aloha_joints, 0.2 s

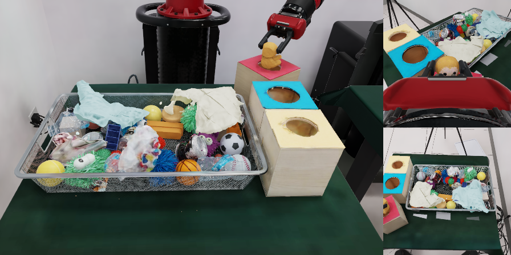R joints 60 -32 -10 135 90 -52 116, 422 211 214, 65 -60 -45, -69 -72 -4, 41. Camera 1177 -68 521, -79 8 -61, 7 100 4
[1.055, -0.560, -0.182, 2.354, 1.564, -0.912, 2.018, 0.89]

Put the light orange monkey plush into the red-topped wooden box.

[1.054, -0.534, -0.169, 2.345, 1.568, -0.920, 2.036, 0.77]
